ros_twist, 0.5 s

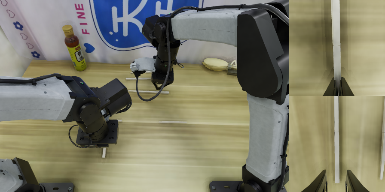R 348 -60 51, 5 8 -100, 100 -6 4, 24. L 142 112 25, 5 -5 -100, 0 -100 5, 5. Camera -82 6 555, 60 -2 -80, -1 -100 2

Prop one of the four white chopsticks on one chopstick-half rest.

right_twist: {linear: {x: -0.003, y: 0.000, z: 0.000}, angular: {x: 0.01, y: 0.00, z: 0.01}}
right_gripper: {position: 0.024}
left_twist: {linear: {x: 0.000, y: 0.000, z: 0.001}, angular: {x: 0.00, y: 0.00, z: 0.00}}
left_gripper: {position: 0.000}
